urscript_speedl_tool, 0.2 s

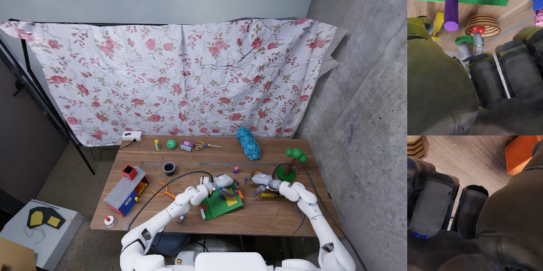R 290 1161 582, -25 96 -6, 27 1 -96, 77, tips -68 -125 231, -66 -215 231, -26 -142 131, -7 -150 124, 12 -154 121. L 192 1129 556, 52 86 -4, 42 -22 88, 39, tips -56 140 228, -56 190 228, -20 146 129, -1 149 124, 18 153 119. Camera 1251, 0 75 66, 100 0 0

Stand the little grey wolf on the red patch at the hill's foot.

speedl(in_tool([-0.001, 0.000, -0.007, 0.02, 0.01, 0.00]), a=5) # right
rq_move(41) # right
set_thumb([0.000, 0.000, 0.000]) # right
set_index([0.000, 0.000, 0.000]) # right
set_middle([0.000, 0.000, 0.000]) # right
set_ring([0.000, 0.000, 0.000]) # right
set_little([0.000, 0.000, 0.000]) # right
speedl(in_tool([0.044, -0.084, -0.108, -0.25, -0.13, -0.35]), a=5) # left
rq_move(127) # left
set_thumb([-0.005, -0.013, 0.002]) # left
set_index([-0.006, 0.016, 0.002]) # left
set_middle([0.000, 0.000, 0.000]) # left
set_ring([0.000, 0.000, 0.000]) # left
set_little([0.000, 0.000, 0.000]) # left
